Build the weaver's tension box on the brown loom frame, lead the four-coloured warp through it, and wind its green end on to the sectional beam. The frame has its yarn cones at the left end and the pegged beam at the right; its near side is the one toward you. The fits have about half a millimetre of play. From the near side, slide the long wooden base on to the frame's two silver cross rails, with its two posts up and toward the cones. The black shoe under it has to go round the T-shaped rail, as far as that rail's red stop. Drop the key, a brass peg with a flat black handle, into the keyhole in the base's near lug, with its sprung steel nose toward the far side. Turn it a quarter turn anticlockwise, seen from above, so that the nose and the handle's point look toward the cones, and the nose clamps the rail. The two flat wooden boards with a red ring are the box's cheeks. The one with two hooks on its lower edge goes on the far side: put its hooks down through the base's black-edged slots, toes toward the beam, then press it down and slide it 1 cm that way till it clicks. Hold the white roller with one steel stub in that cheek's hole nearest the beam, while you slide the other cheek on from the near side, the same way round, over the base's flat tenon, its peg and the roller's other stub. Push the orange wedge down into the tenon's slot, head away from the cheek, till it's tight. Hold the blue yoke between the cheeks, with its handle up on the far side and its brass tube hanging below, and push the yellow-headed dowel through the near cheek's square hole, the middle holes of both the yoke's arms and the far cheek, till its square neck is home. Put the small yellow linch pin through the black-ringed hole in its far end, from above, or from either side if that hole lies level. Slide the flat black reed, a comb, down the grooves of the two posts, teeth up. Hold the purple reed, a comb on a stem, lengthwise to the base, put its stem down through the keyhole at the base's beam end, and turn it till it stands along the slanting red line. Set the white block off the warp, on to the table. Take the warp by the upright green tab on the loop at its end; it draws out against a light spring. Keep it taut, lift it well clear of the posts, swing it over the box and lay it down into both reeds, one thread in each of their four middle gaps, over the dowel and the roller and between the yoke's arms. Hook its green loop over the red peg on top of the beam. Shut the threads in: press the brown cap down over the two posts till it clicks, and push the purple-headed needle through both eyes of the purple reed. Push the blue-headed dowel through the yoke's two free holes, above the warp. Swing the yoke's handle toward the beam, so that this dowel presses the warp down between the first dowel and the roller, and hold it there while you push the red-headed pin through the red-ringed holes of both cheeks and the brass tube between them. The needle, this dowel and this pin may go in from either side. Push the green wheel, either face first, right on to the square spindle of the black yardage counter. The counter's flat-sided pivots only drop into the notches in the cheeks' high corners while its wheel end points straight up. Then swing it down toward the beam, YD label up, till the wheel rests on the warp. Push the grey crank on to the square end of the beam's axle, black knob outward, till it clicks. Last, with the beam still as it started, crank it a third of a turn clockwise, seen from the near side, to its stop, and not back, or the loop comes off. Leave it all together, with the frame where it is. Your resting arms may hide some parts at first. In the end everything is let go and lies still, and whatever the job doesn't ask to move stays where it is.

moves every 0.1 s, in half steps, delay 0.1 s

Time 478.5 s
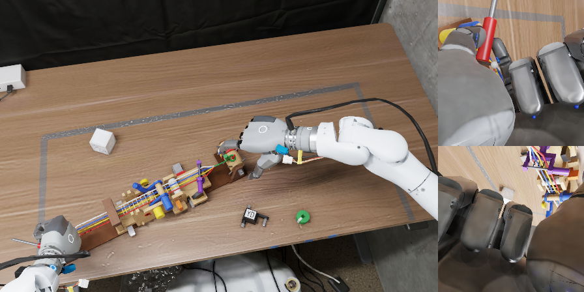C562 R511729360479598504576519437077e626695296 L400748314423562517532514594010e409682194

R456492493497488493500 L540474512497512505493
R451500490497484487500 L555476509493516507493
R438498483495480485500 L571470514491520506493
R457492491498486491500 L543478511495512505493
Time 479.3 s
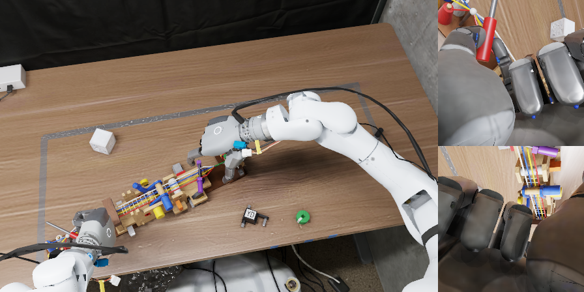C562 R493729355496600495589501454077e605694315 L422741316423559526548526584010e402674207

R461498492498488489500 L547490510494514507493
R453502490495484485500 L560496504490518508493
R438498483495480485500 L576494505490522508493e481462576
R459498492498488491500 L546496503495514505493e490486547
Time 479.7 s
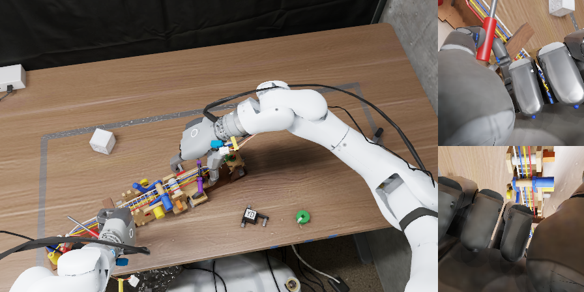C562 R484729353506600493593492464077e592690322 L433740317424557531556533576010e398669218

R461500492496488489500 L546500505495516505493
R451504490495484483500e425446536 L559508502490520508493
R438500485495480483500e407432536 L570512498488524510493
R445500491497480483500 L573516501488524510493e509616587
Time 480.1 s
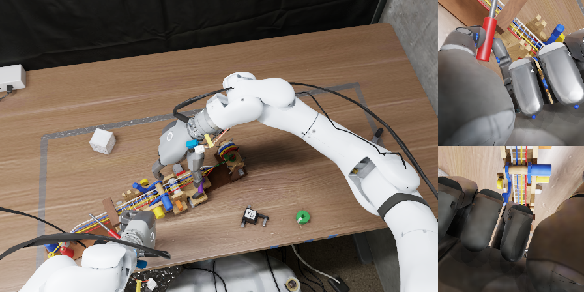C562 R475729350515598491595483475077e576683327 L441742316425556535562539569010e397669229

R449502492497482483500 L589522502486530509493e524646601
R453502490497486485500 L607522507486536507493e533636611
R474500497500494492500e446454503 L610530510488542508493e539606612
R491500502e487468505 L593540505488538508493
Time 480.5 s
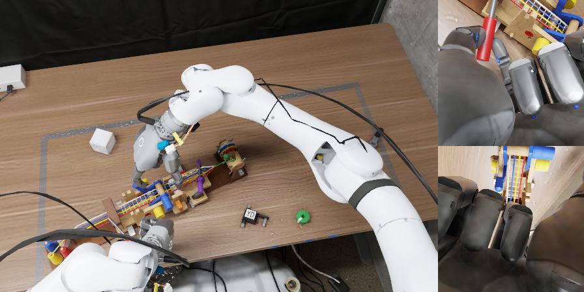C562 R465729347524597490596475485077e561673330 L454748315428555542569548554010e400685241

R506504509 L562538498488526508493
R504504503 L542544492489522506493e519520549
L532548492491520506493e510504539
L522544490491518506493
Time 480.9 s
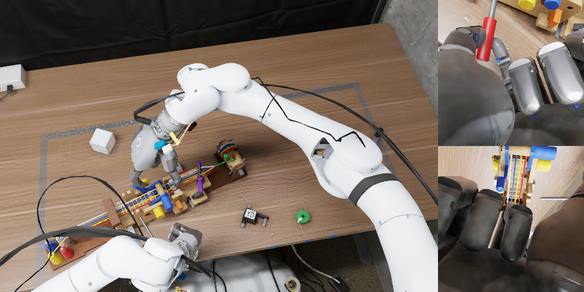C562 R466729348525596492595474485077e560670330 L464757314433555550574556538010e406694252

Re499484504 L520536492491514504493
Re501482504 L510528500495508503493
R505502505 L500522508e495484515
L496518509e489476514
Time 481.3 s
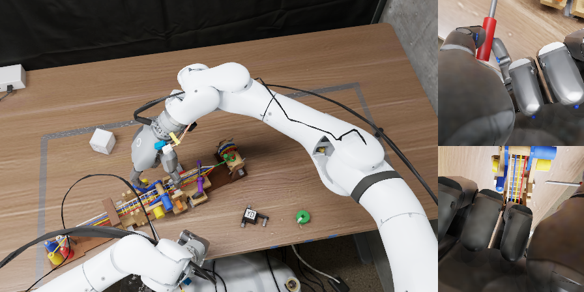C562 R466730348525596491595474484077e560669331 L467763313435556552575558531010e407696256

L492514509
L494512509
L496512507
L497512505e496488509
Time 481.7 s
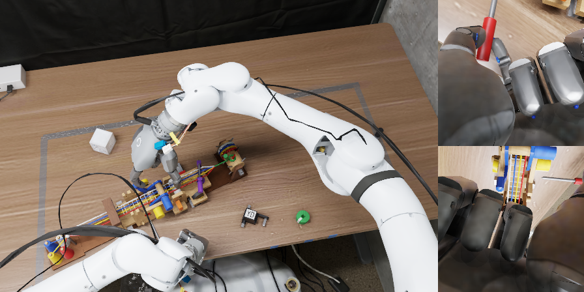C562 R466729348525596491595474485077e560669331 L465766315435555552575559531010e406693257

L497512504498502500494e494486509
Re498488502 L495506503
Re498488502 L495500503
R504502503
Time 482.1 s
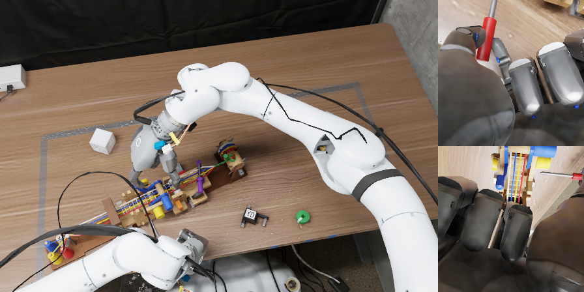C562 R466729348525596491595474484077e561668331 L465767315436556552575559530010e406692258

hold
hold
L496498507
L494500511502500502494
L493500513
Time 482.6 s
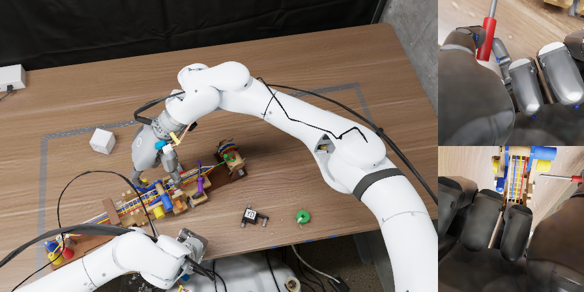C562 R466730348525596491595473484077e561667331 L465767316435556552575559530010e406692258

L498500508
L499500504
hold
hold
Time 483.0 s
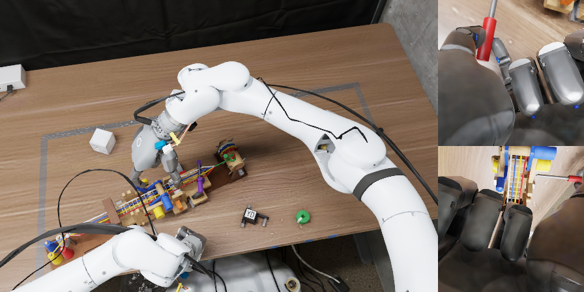C562 R466730348525596491595474484078e561667331 L464767317435555552575559530010e406692259

hold
L502500502
L499498504
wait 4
L500500502
L499500506502500498494
L496500507
L495500505
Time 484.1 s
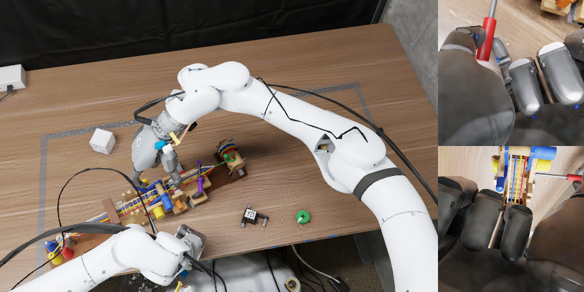C562 R466730348525596491595474484078e561667331 L464767319435555553575558531010e406692259

L495500505
L492500509
L494500507e496488509
L495500505e496490507
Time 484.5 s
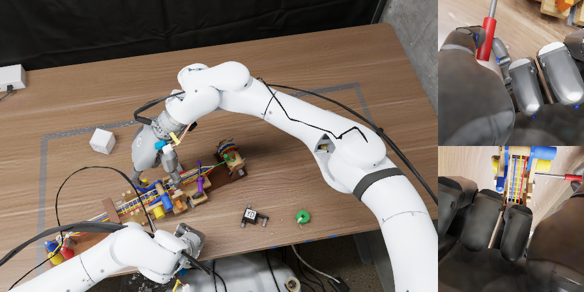C562 R466730348525596491595474484078e561667331 L463767320436555553575558531010e406691259

hold
hold
hold
R471508502513500498460
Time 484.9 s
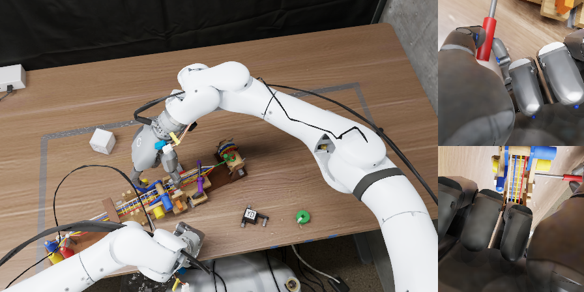C562 R466730348525596491595474484078e560667331 L463767320435555553575558531010e405690259

R442516505525502497460
R424514493529500498484
R424512491529500498500
R438510492523500498500
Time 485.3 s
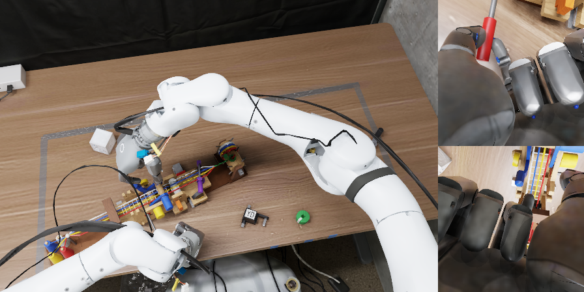C562 R454733350527596510594475477037e554666330 L463767320435555553575558531010e405690259

R452518494525500499500
R461526502527502497500
R466528495523500497500
R480520490511498498500
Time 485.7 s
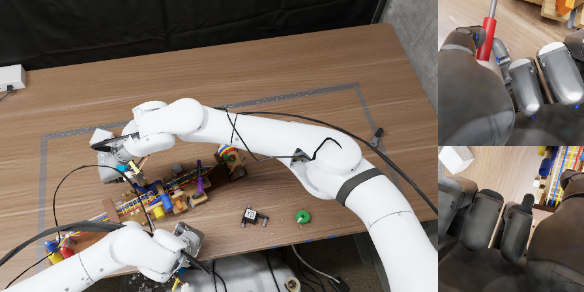C562 R445737351529592526593479471037e550667328 L463767320435555553575558531010e405690259

R495520493504500499500
R504522503
R504526501
R504522503502500498500
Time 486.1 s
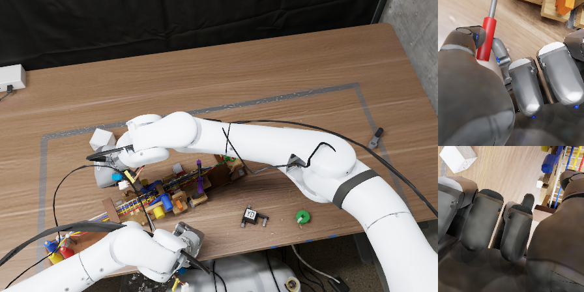C562 R445740351529591528593479471037e548668327 L463767320435555553575558531010e405690259

R505520503
R504518501502500500500
R502518500
R502518500502500498500
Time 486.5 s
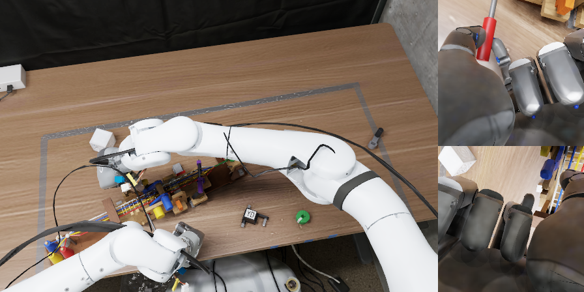C562 R445743351529591530593480471037e549669327 L463767320435555553575558531010e405690259

R502512498
R500506498
hold
hold
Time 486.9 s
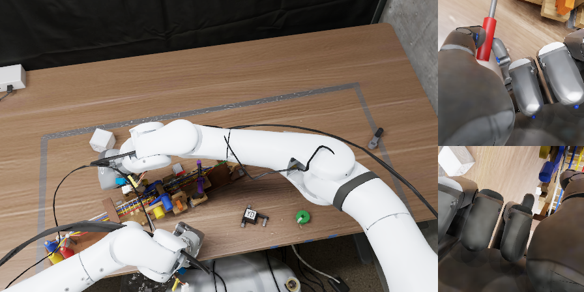C562 R445744352530590531593480470037e549671327 L463767320435555553575558531010e405690259

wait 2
R504514501500500500494
R507524504500502500494
R509528504
R505524503
R503520505
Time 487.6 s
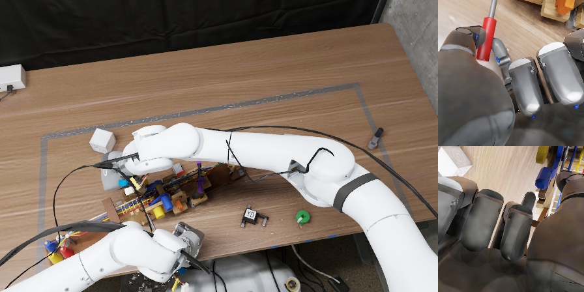C562 R446749352530590531593480470031e549672326 L463767320435555553575558531010e405690259

R505516505
R504516503
R502510500
R504510501500500500491
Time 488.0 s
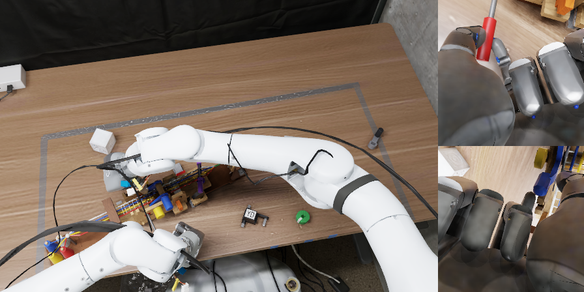C562 R447751353530590531593479469031e549673326 L463767320435555553575558531010e405690259

R502508500500500500491
R502508502
R502506502
R500504500500500500479
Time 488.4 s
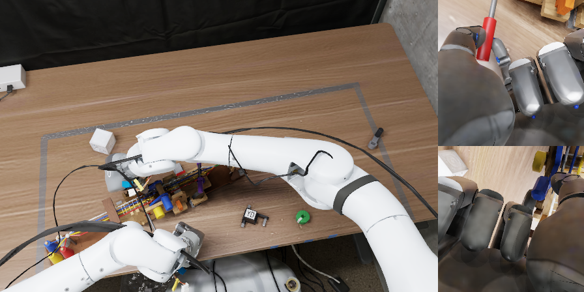C562 R447753353530590531593479469021e549674326 L463767320435555553575558531010e405690259

R500502498500500500479
R500500500500500500488
R500500500500500500488
R500500500500500500488
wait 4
R505498503493500515490
R511496506486500528490
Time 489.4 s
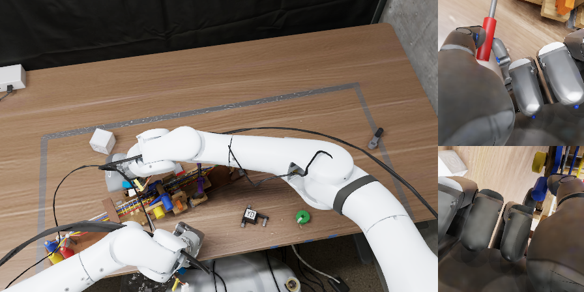C562 R447753353527592530594482470015e553675327 L463767320435555553575558531010e405690259

R517496508481500533490
R517496508481500533490
R516498509481502533490
R517500508481502533490
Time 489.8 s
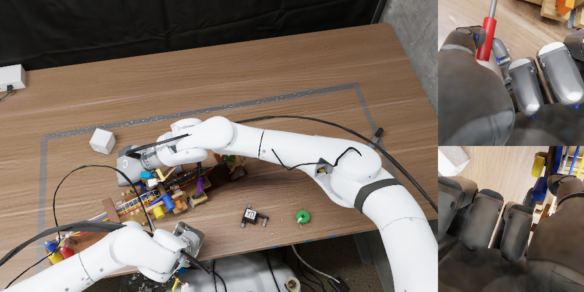C562 R450752355504598518596501472015e566680328 L463767320435555553575558531010e405690259

R519500508483502533490
R519502508483502533490
R516504509481500533490
R516504509481500533490
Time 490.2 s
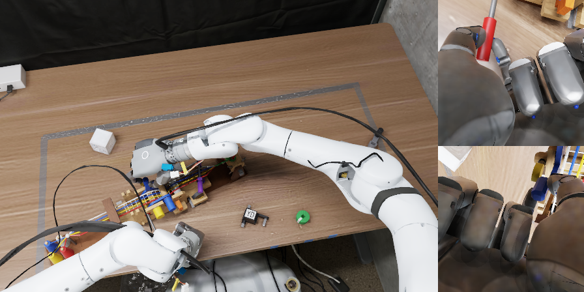C562 R453751357480598505593520470015e576685327 L463767320435555553575558531010e405690259

R516506509481502531490
R514506509482502529490
R511506506488502520490
R509508506490502518490
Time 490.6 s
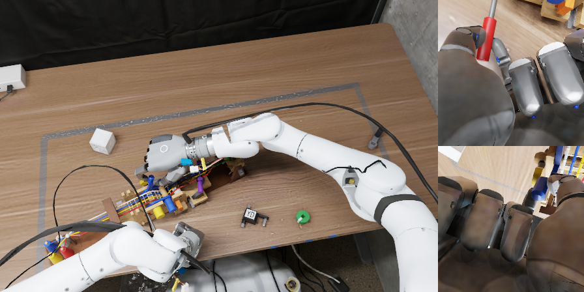C562 R456752358461592495588535467015e577689325 L463767320435555553575558531010e405690259

R511508506487500524490
R509508506488500520490
R505506505494502507490
hold
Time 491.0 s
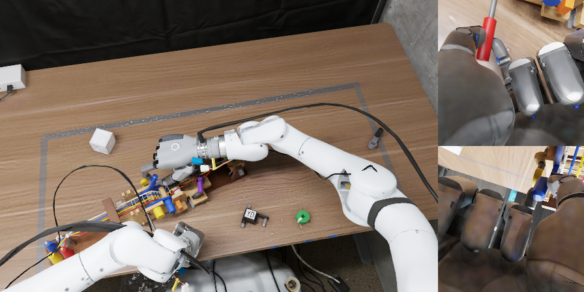C562 R457753359450586489583543465015e574692324 L463767320435555553575558531010e405690259

hold
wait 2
L500500502
L497500505
L496500507
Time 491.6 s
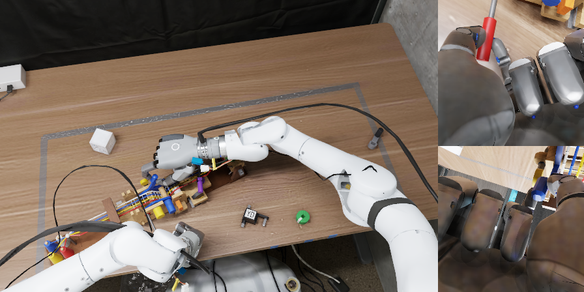C562 R457753359450586489583543464015e574692324 L463767320435555553575558531010e405690259

L496498509
L493498515
L490498518
L492496517
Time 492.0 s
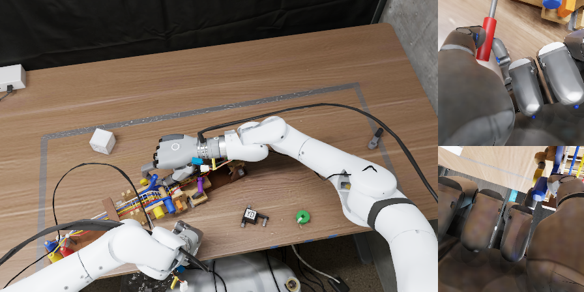C562 R457753359450586489583543464015e575692324 L462767322435555553575558531010e405690260

L492496517
L492498517
L492498517e498488512
L492498517e497488514
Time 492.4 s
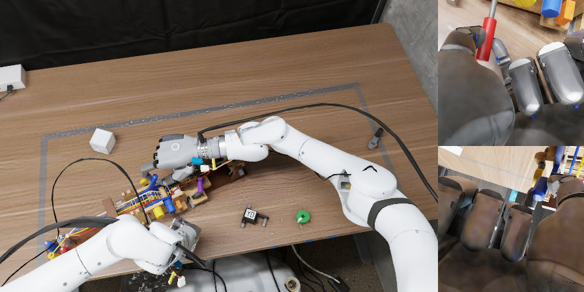C562 R458753359451586489583543464015e575692324 L461767324435555553575558531010e405689261

L492496517
L493498515
L493498515
L492498517
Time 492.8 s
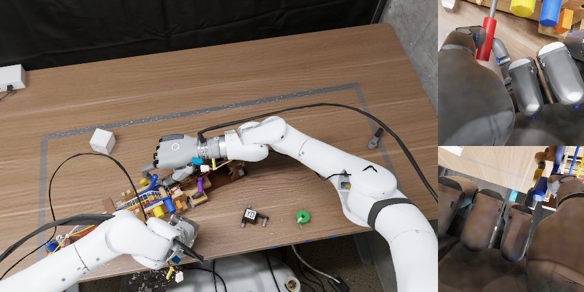C562 R458753359451586489583543464015e575692324 L459767326436556553575558531010e405687262

L492498517
L492498517
L492498517
L492498517
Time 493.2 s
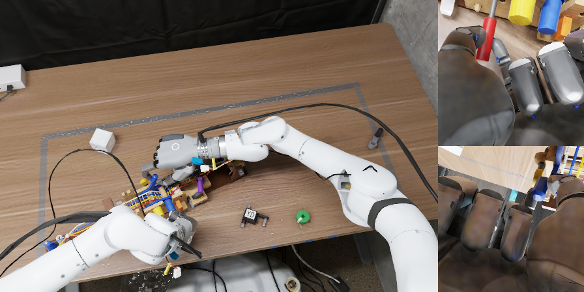C562 R458753359451586489583543464015e575692324 L458767328436556553575558531010e405687263

L493498515
L493498515
L495498513e498488512
L495498513e498488512
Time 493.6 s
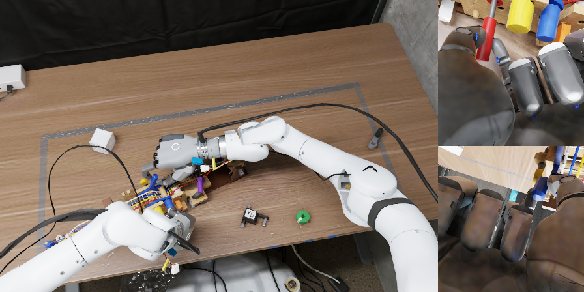C562 R458753359451586489583543464015e575692324 L457767331435555553575558531010e405686264

L496498509
L496498509
L496498511
L493498515
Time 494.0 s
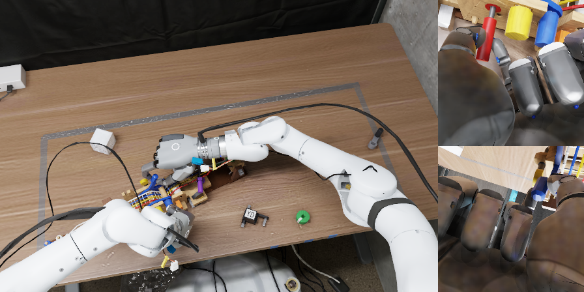C562 R458753359451586489583543464015e575692324 L457767332435555553575558531010e405685265

L493498515
L500500500
L500500500
hold
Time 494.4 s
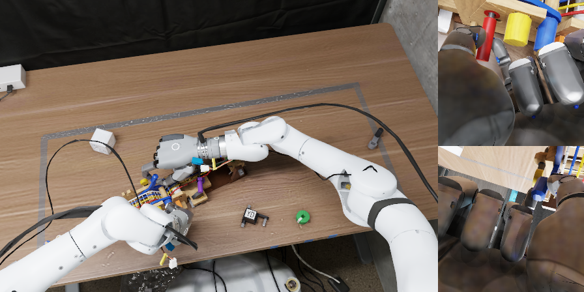C562 R458753359451586489583543464015e575692324 L456767333435555553575558531010e405685265

hold
hold
L497498504
L497498505
L497498505
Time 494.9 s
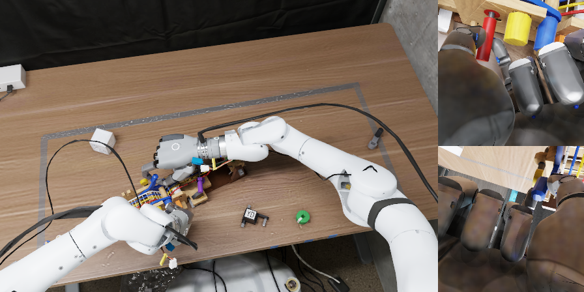C562 R458753359451586489583543464015e575692324 L456767333435555553575558531010e405685265

L495496505
L495496505
L497498505
L497498504
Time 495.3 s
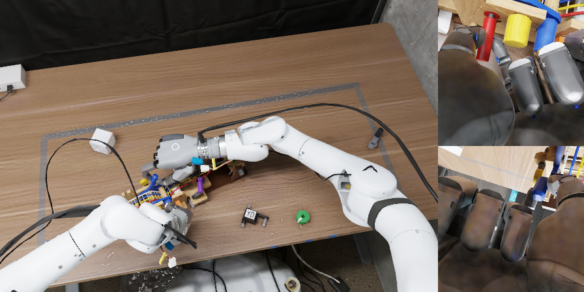C562 R458753359451586489583543464015e575692324 L456767333436556553575558531010e405685265

L497498504
L497498504
L497498504
L497498504
L497498504
L498498502
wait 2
L497498504
L497498505
L497498505
L497498505
L497498504
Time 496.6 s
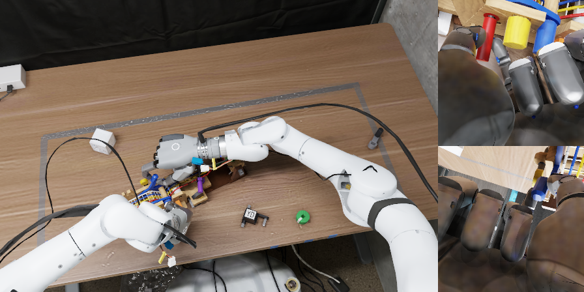C562 R458753359451586489583543464015e575692324 L455767334436556553575558531010e405684265

L497498504
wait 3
R500500500500500500514
R500502498500500500508
R500500498500500500517
R500496500500500500512
R502492502500500500506
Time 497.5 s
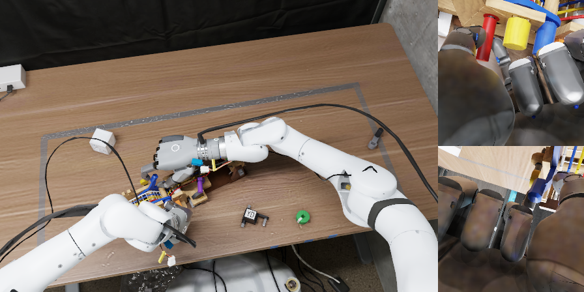C562 R458754358451587489583543465028e575692324 L455767334436555553575558531010e405684265

R501488504
R501488504
R499490504
R499490504
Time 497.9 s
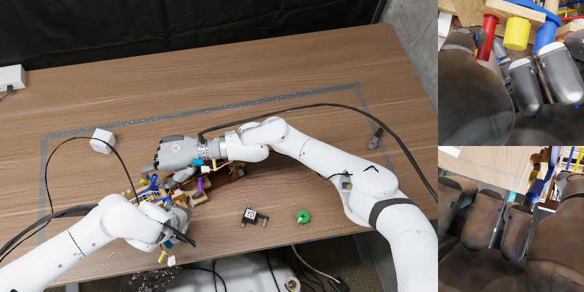C562 R458753358452587489584542465029e575692324 L455767334436555553575558531009e405684265

R499490506
R499490506
R499494504
R500496502
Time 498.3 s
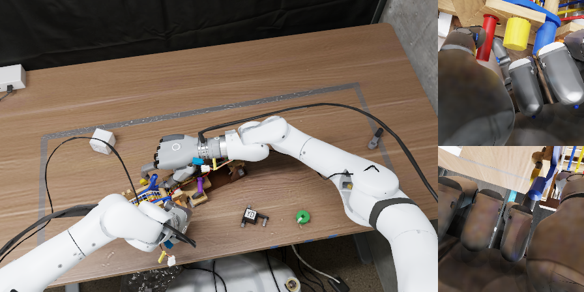C562 R458752359451587489583542464029e575692324 L455767334436555553575558531009e405684265

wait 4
L500502500
L500502498498500500494
L502502498
L502502498
L503504496
L503504496
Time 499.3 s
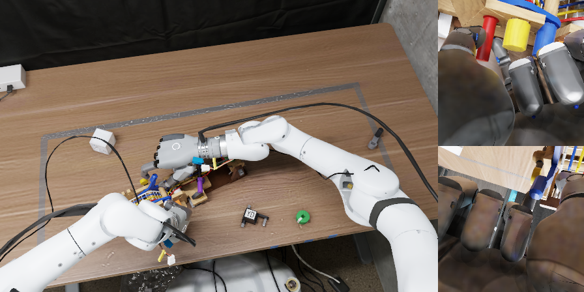C562 R458752359451587489583543464029e576692324 L455767334435556552575558531009e405684266

L503502496e499492506
L503502496e499492506
L503502496
L503502496
L503502496
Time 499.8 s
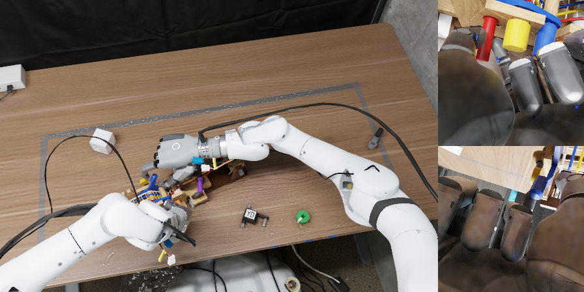C562 R458752359451587489583543464029e576692324 L455767334435555552575559531009e405683266

L503502496
hold
hold
hold
L500500502
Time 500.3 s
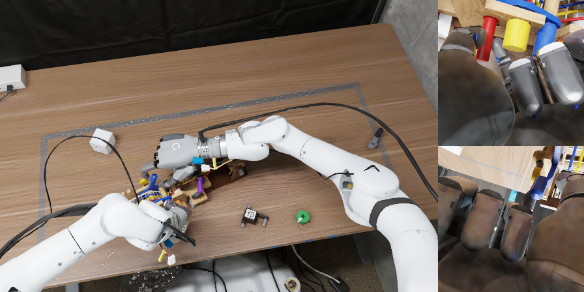C562 R458752359451587489583543464029e576692324 L455767334435555552575559531009e405683266

L499498504500500502494
L496498507
L494498509504500503494
L496498509
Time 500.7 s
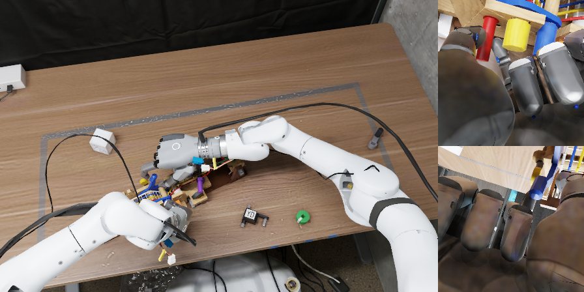C562 R458752359451587489583543464029e576692324 L455767334435555552575559530009e405683267

L496498507
L496496507
L496496507
L496496507
L496496507
L496496507
L496496507
L496496507
L494496509
L494496509
L494496511
L494496511
L494496509
L494496509
L494496509
L494496509
L494496509
L494496509
L494496509
L494496507502498500514
L497498505500500500513
